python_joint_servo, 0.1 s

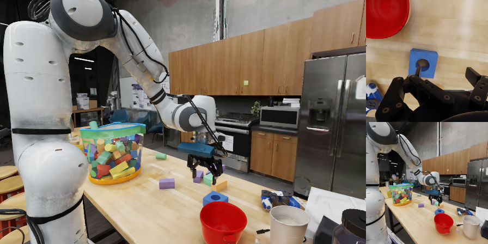R joints -11 1 -13 -140 1 141 -20, 439 -190 102, 0 2 -100, 9 100 2, 88. Camera -175 -472 459, 84 51 -16, 51 -86 -3
arm.servo_j([-0.183, 0.024, -0.228, -2.447, 0.025, 2.467, -0.352])
arm.gripper.move(0.088)

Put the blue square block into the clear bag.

arm.servo_j([-0.203, 0.117, -0.247, -2.387, 0.036, 2.501, -0.320])
